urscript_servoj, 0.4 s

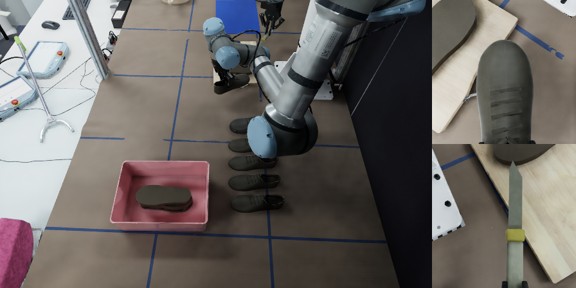R joints 0 -100 130 -62 82 27, 159 -251 98, 12 23 -97, 89 -46 0, 17. L joints -33 -122 -101 -91 -124 77, 376 137 105, -17 -11 -98, -58 81 1, 47. Camera 382 1123 1031, 2 -57 -82, -100 -3 -1
servoj([-0.0043, -1.7517, 2.2615, -1.0735, 1.4333, 0.4727]) # right
rq_move(205) # right
servoj([-0.5787, -2.1237, -1.7644, -1.5890, -2.1670, 1.3425]) # left
rq_move(117) # left

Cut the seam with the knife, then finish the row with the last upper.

rq_move(254) # right
servoj([-0.6774, -1.6733, -2.1519, -1.7558, -2.1792, 0.7691]) # left
rq_move(234) # left
